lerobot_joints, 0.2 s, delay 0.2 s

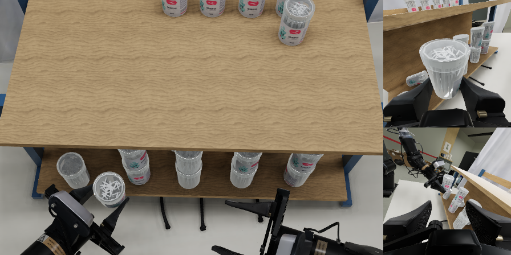R joints 23 71 -19 -56 -54 13, 205 -47 244, 39 91 -14, 87 -32 37, 67. L joints -7 78 -15 44 -47 -14, 291 149 180, 75 -60 -30, -65 -74 -17, 46. Camera 5 20 989, 45 -2 -89, -5 -100 0
{"right_j1.pos": 23.2, "right_j2.pos": 70.8, "right_j3.pos": -19.1, "right_j4.pos": -56.0, "right_j5.pos": -54.4, "right_j6.pos": 12.9, "right_grip.pos": 68, "left_j1.pos": -6.6, "left_j2.pos": 78.2, "left_j3.pos": -15.3, "left_j4.pos": 44.4, "left_j5.pos": -46.6, "left_j6.pos": -13.8, "left_grip.pos": 47}

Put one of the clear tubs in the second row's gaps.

{"right_j1.pos": 23.2, "right_j2.pos": 70.8, "right_j3.pos": -19.1, "right_j4.pos": -56.0, "right_j5.pos": -54.4, "right_j6.pos": 12.9, "right_grip.pos": 68, "left_j1.pos": -16.3, "left_j2.pos": 83.7, "left_j3.pos": -21.6, "left_j4.pos": 52.5, "left_j5.pos": -49.4, "left_j6.pos": -9.4, "left_grip.pos": 2}
